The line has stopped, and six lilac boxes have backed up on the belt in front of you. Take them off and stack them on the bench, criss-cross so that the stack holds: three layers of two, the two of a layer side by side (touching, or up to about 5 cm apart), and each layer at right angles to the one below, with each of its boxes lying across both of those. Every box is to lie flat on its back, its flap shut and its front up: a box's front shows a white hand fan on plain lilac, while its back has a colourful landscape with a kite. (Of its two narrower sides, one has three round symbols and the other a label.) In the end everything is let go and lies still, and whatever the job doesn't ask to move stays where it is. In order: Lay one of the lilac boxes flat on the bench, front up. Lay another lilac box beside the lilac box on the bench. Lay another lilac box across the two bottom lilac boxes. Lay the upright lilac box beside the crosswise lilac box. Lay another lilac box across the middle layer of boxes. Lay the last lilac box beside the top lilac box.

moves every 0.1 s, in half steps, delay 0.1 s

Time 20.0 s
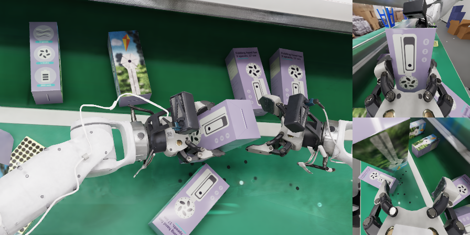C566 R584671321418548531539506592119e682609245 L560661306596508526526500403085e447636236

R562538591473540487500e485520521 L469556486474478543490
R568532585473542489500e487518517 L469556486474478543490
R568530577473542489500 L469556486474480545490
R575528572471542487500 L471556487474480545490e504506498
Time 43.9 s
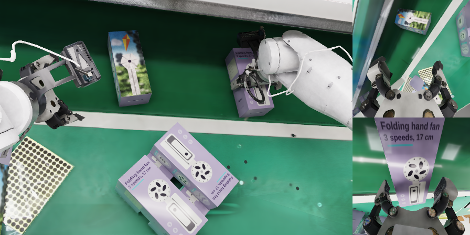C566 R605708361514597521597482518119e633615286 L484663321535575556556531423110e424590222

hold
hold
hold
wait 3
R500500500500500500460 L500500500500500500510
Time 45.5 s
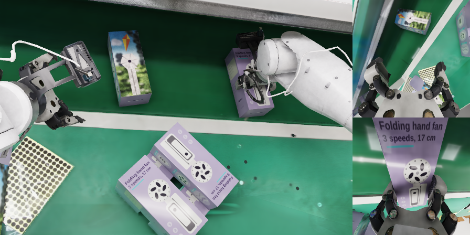C566 R604708361513597521597483519084e633615286 L484663321535575556556531423119e424590222

R500458500500494500490
R504432502500490500490
R483430489506472500490
R459444470508454502490
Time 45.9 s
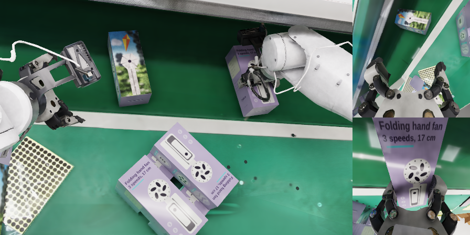C566 R603698359511597523594483528084e638610285 L484663321535575556556531423119e424590222

R442460451506446502490
R440462451508448502490
R438460449508446502490e537490486
R438456451506446502490e531492487
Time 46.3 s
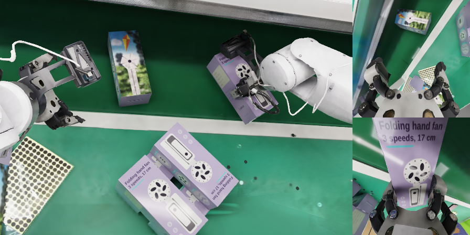C566 R590691348499596529576482562084e647605283 L484663321535575556556531423119e424591222

R434450451504448502490 L502504504498496500500
R434446451504448500490 L506506510498492500500
R434440455504448500490 L517516529494480500500
R436440455504448500490 L524526541488470499500
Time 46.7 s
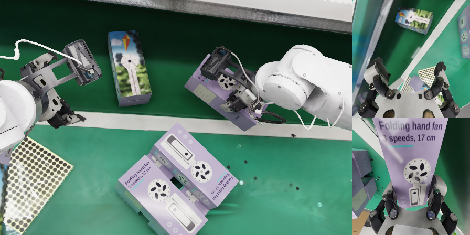C566 R576681337487595527547482587084e650602283 L484666324529577556563529428119e426595227

R436440457504448500490 L539534554484462497500
R434442455504448498490e488486507 L543538564482456497500
R434446451504448498490e484488509 L551538565482454495500
R433452447502448500490 L551538565484452493500
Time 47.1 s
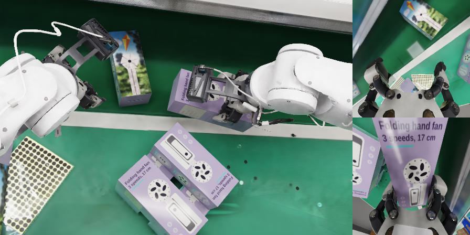C566 R563671326478595521510481598084e648597284 L491673335513584552583520448119e434607244

R437462443502448498490 L553538563484452491500
R437466441502448496490 L551540561484452491500
R439480435500446496490 L553540557484452491500e594552575
R443488431500446496490 L555540555487450489500e603546567
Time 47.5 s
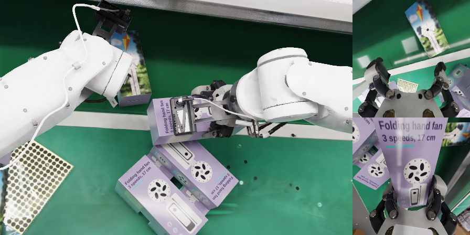C566 R550665312474596511471482594084e642595287 L501681348500589545597511480119e450617261

R449498433502448496490 L564542549489450487500
R451502434502450496490 L566542545489450487500
R461506444500458496490e464514508 L560536539491456488500
R466510452500464498490e468518506 L550532532493462488500
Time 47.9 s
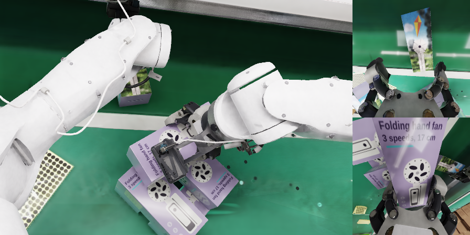C566 R541666298475597502439483577084e635595289 L514690357494593536599501514119e469624271

R479520473500474500490 L523528519496476494500
R489528487500482500490 L508522508498490498500
R498530500500492498490 L498514502
R498526500 L500508498e512516493
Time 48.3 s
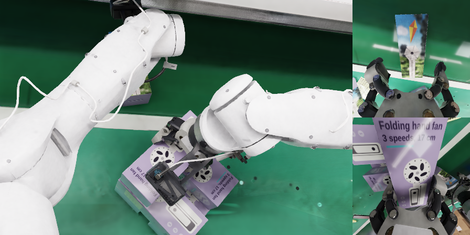C566 R539671294476597498428484567084e631598290 L517694360493594534597499525119e479625274

R498514502 Le508514492
R500504500 L504506496
L502504498
L502502498
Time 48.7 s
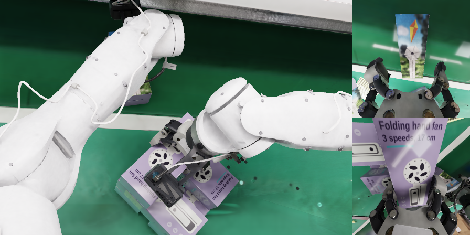C566 R538672294476597498428484567084e631599290 L517694360493594533597498525119e480627273

hold
hold
hold
hold
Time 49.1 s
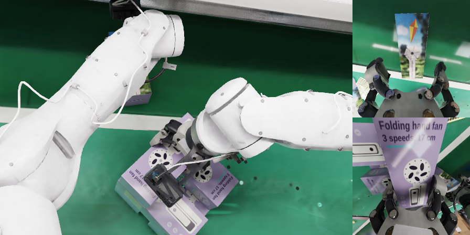C566 R538672294476597498428484567084e631599290 L517694360493594534597498525119e480627273

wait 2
R500500502500500500537 L500522504
R500500502500500500537 L500544510
R500500502500500500530 L496556508
R500500502500500500511 L496554508
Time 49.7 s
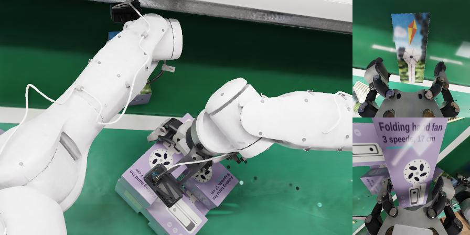C566 R538672295476597498428484567118e631599290 L517700362493594534597498524119e483628273

Re498480502 L496542506
Re498476502 L496530504
L496514502
L498504500
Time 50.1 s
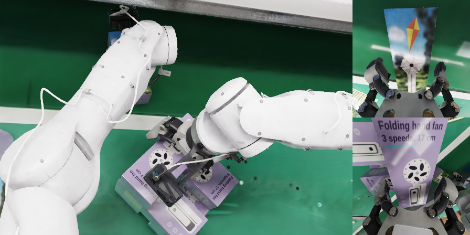C566 R539672295476597498428484567120e630597290 L516707363493594534597499525119e488629273

hold
hold
hold
hold
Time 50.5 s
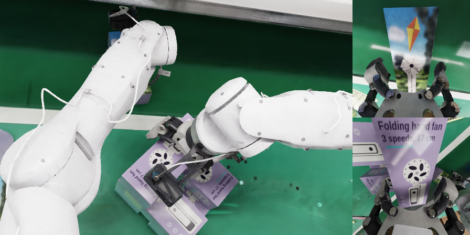C566 R539672295476597498428484567120e630597290 L516707362493594534597498525119e488629273

hold
hold
hold
L500500502500500500460
L500500502500500500460
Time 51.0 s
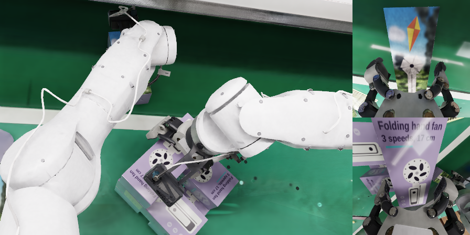C566 R539672295476597498428484567120e630597290 L516707362493594533597499525108e488629273

L502498500500500500460
L498498500500500500469
Re498482502 L498498500500500500475
Re498478502 L498500500500500500475
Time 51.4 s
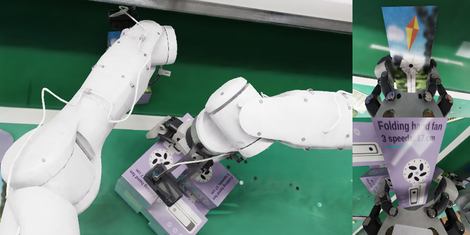C566 R538672294476597498428484568120e630596290 L516707363493594533597498525084e488629273

L500500500500500500475
L500498500
L500494500
L500490500
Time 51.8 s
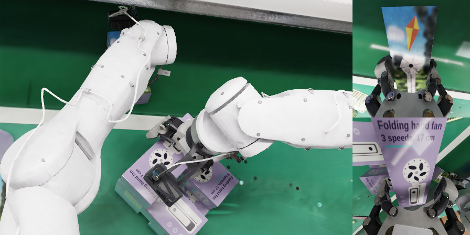C566 R539672295476597498428483567120e630594290 L517706362493594533597498525084e487629273

Re496478502 L502470498496502492490
Re496476502 L504452494493504484490
L513438485485506469490
L525434471480510457490e460494494
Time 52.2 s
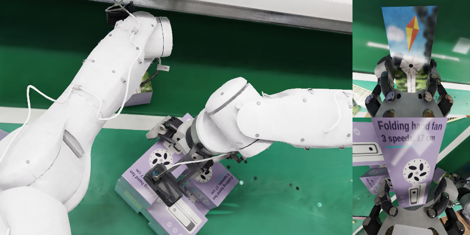C566 R539672295476597498428484567120e629592290 L518699359506596526597488523084e482628273

R500492500 L526432463478510453490e464496492
R500484500 L528436459476510453490
R504456504500500504500 L528438459474510453490
R508430506502500508500e526450491 L532434461474508453490
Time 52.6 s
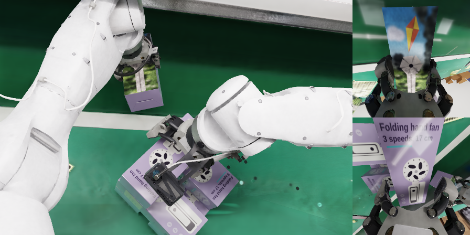C566 R539669294476597497428484568120e633590289 L525687350540591506589459520084e476627272

R531424526501504520500e577466478 L532428465476504453490
R554430537500506532500 L534426466476502451490e484484505
R566444543500512540500 L534428470476502453490e476474507
R562452535502512542500 L527432471478502459490
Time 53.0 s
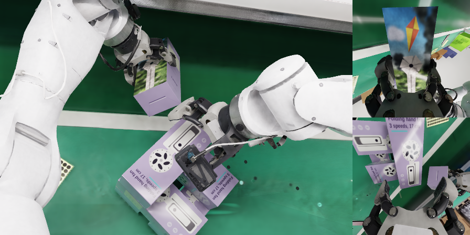C566 R547654301456590500436468570120e650588282 L533672342570570489570434527083e473624273

R559458529506512544500 L532432469478502459490
R555458525508512544500 L538430466476502457490
R555460517508512544500 L542434460476500459490
R555460513510512545500 L546436454476498457490
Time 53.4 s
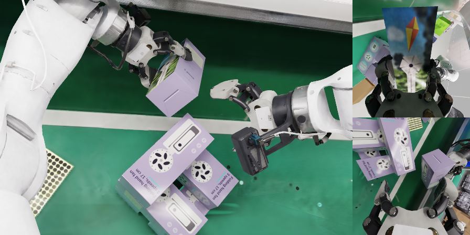C566 R558645308430571510456446571120e672596265 L541657335588542479547421539083e469623272

R558464503510514545500 L559438445476496455490
R558464497512514545500 L565440441476496455490
R552468493512512543500 L569444433476494457490e488554449
R548472492510512541500 L573450429476492459490e495558442
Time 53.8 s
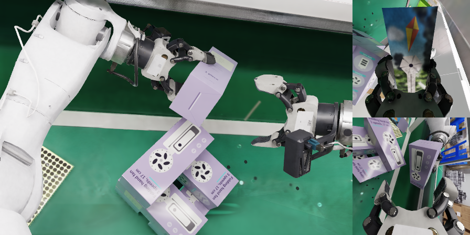C566 R569636309413543524483428568120e684599245 L554644325598508480518418555083e468632264

R522488497506510532500 L563464431481496469490
R498500504505506524500 L555466443483496471490
R476506505501502514500 L534472466489498479490
R466514508 L517486481494500490490
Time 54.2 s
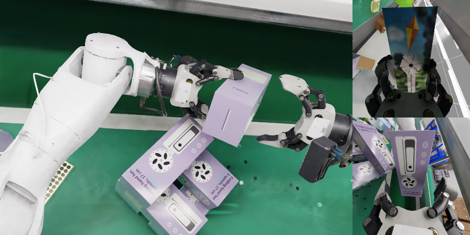C566 R571635311408526531501424565120e686600239 L565638313598488482502423564083e469641256

R466508504 L506490496
R474506503 L504490498
R486502499 L502494500
R494500498 L500494500
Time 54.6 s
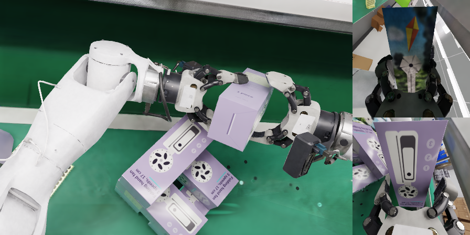C566 R566636312408525531501424565120e684602243 L565638313598487483501423564083e469642254

R496500498 L500494500
R496500498 L500496500
R496500496
R498498496
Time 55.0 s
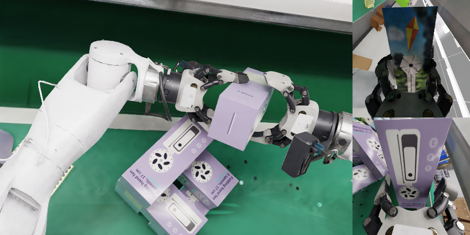C566 R566636312408525531501424565120e684602244 L565637313598486483500424564083e469642254

R498498498
hold
hold
hold
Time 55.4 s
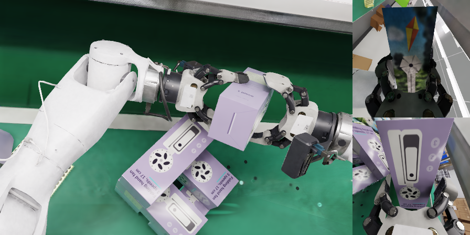C566 R566636312408525530501424565120e684602244 L565637313597486483500424564083e469642254

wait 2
R500500500502500500460
R498500500502500500460
R498500498500500500460
R498500498500500500469
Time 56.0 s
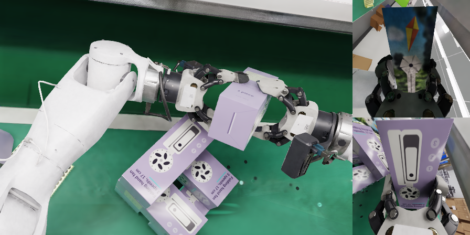C566 R566636312408525531501424565084e684602244 L565637313598486483500424565083e469642254

R498500498500500500475
R498500498500500500476
R500500500500500500476
R500498500500498502476 L500500498500500500539
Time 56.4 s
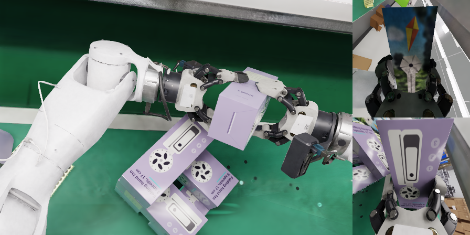C566 R566636312408525531501424565083e684602244 L565637313598486483500424565083e469642254

R498500500 L500500498500500500539
R500500500 L500502500500500500531
L500504502500500500511
L478510507
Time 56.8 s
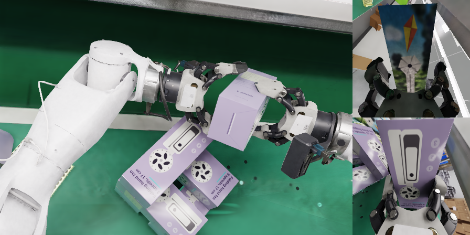C566 R566636312408524530501424565083e684602244 L565636313597485483499424565120e469642254

L455514514502500502500
R497506488496500490490 L427520518513500519500
R491514474493498480490 L411522516523500531500
R482516451491492470490 L404528505530500536500
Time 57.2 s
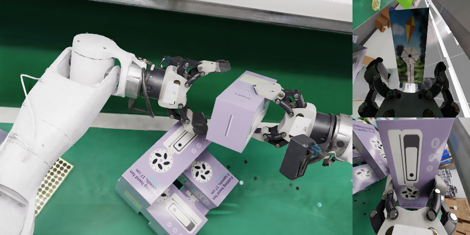C566 R565639309410532529495426567083e684601245 L553640315598497481509419558120e462637254

R479524439488490459490 L406540493536504538500
R480526427486488455490 L407558483536508538500e431444487
R486528425486486453490 L409568478534510534500e437448483
R495530428486484451490 L419576476531512530500
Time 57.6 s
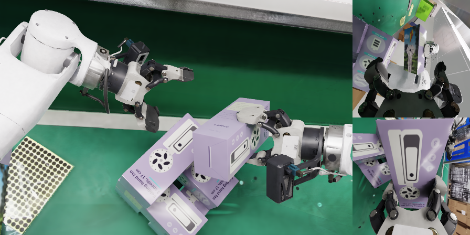C566 R563647295424563517468442575083e681599251 L534652312594527480533412535120e450628252

R499532432488482449490 L431572481529514523500
R497538436488482449490e444494585 L455548488519510515500
R493542438486482449490e425492594 L472530495510506508500
R481544447486482453490 L486514497504502504500e488478505
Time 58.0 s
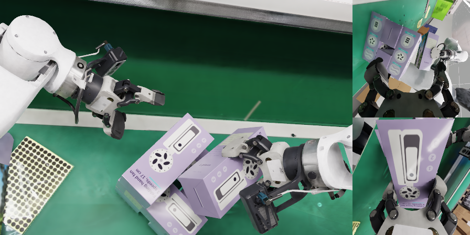C566 R564655281452588501442467575083e670597267 L524662309589541478545413519120e444624250

R474548457488482453490 L494504502e488474507
R475546469490486459490 L494500504
R477544475492486466490
R487542487493490476490
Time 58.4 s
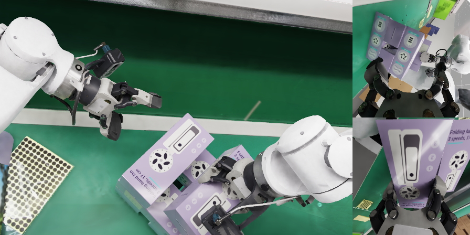C566 R559665273480597490429493570083e651594282 L524663309588542478546413519120e443621251

R492542494497494484490
R498536500498498492490 Le492480508
R500530498 Le492478508
R500516498e492492504 L496504500
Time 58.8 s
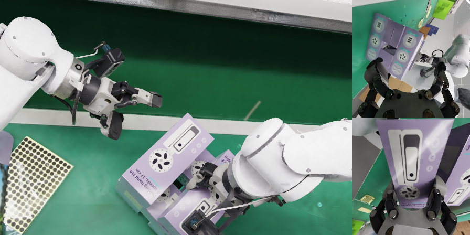C566 R558672273487598488427499568083e643594286 L523663309588542478546413518120e442620251

R500506496e492486504
R502504498
R502504498
R502504498
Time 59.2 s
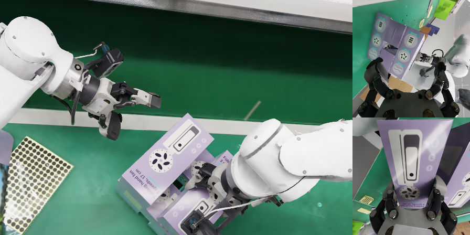C566 R558672273487598488427498568083e642594287 L524663309588542478546413519120e442619251

R502504498
R502504498
R502504498
R502504498
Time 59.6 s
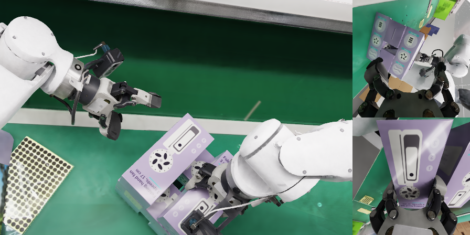C566 R558672273487598488427498568083e642594287 L523663309588542478546413519120e442619252

R502504498
R502504498
R502504498
R502504498
R502502498500498498524
R502502498500498498524
R502502498498500498519
R500500502500500500505
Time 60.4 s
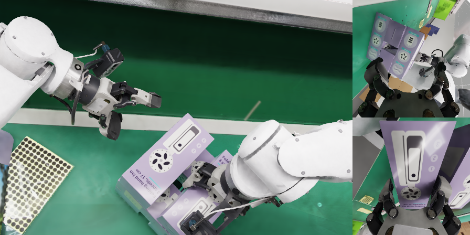C566 R558672272487598487427500568105e642593287 L523663309588542478546413519120e442619252

R502484504
R504466502e502464498
R521448515500498504500e533458486
R541440528502494508500
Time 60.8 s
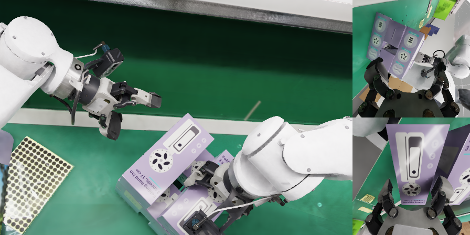C566 R560667273487598486426499567106e647590284 L523663309588542478546413519120e442619252

R574452534504496510500
R601468529501496512500
R605480519500498508500
R598484511
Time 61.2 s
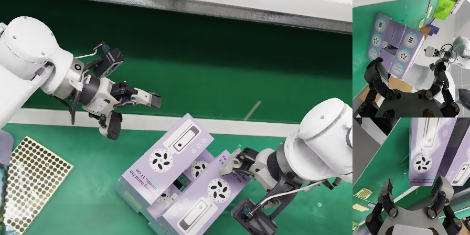C566 R578660279481597487423494563106e663583272 L523663309588542478546413519120e442619252

R590484504500504500500
R600480511502504494500
R609476513504506492500
R614472512504506490500
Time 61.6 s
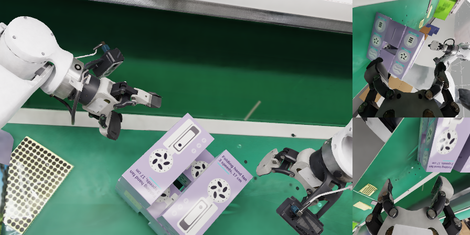C566 R596657279481597486424495564106e671563256 L523663309588542478546413519120e442619252

R610468509502508490500e489402403
R606468509502508490500e484422413
R582476510502508492500
R558482509502506494500
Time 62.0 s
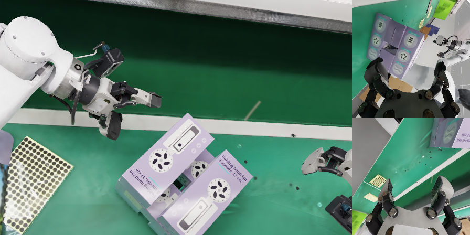C566 R616651280487598487426499567106e670548240 L523663309588542478546413519120e442619252

R526490503e491482480
R510496502e488484493
hold
hold
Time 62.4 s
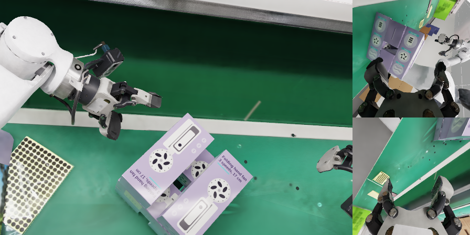C566 R619650280488598487427499568106e669546236 L523663309588542478546413519120e442619252

hold
hold
hold
hold
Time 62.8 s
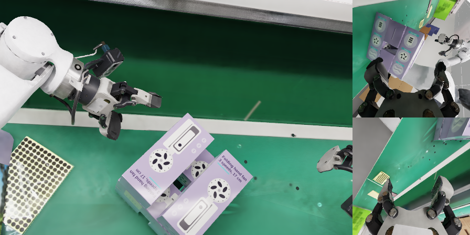C566 R619650280488598488427499568106e669546236 L523663309588542478546413519120e442619252

hold
hold
hold
hold
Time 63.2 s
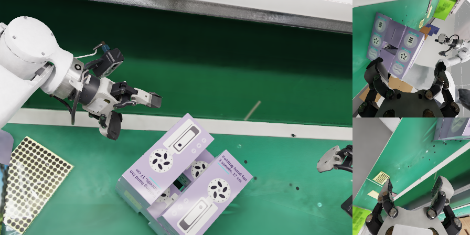C566 R619650280488598488427499568106e669546236 L523663309588542478546413519120e442619252

hold
hold
hold
hold
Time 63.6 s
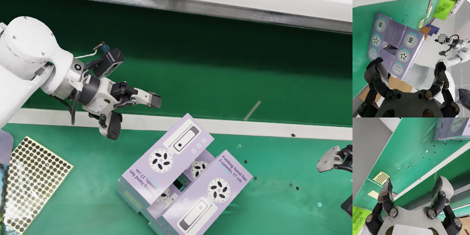C566 R619650280488598488427499568106e669546236 L523663309588542478546413519120e442619252

done
